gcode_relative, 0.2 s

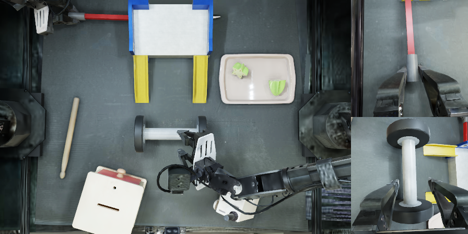R -46 -23 104, 39 58 -71, 87 0 48, 50. L 315 285 28, 1 -61 -79, -100 -2 1, 19. Camera -1 1 854, 3 -1 -100, 1 -100 1

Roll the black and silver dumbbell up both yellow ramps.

T1 G91 G1 X0.0 Y0.0 Z0.0 A0.0 B0.0 C0.0 S50.3
T2 G91 G1 X-0.4 Y-5.9 Z0.0 A0.0 B0.0 C0.0 S0.0
